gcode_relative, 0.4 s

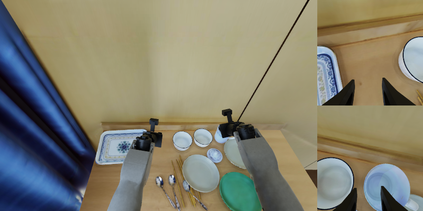R 668 -289 156, 67 8 -74, 21 -98 8, 30. L 629 78 129, 65 -25 -72, -25 -96 10, 36. Base. Camera 157 60 878, 69 1 -73, 0 -100 -1

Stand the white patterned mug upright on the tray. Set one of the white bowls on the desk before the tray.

T1 G91 G1 X1.7 Y-0.4 Z2.2 A-0.1 B-0.1 C0.1 S30.0
T2 G91 G1 X11.2 Y-44.8 Z-10.1 A-1.5 B2.0 C-2.3 S31.4
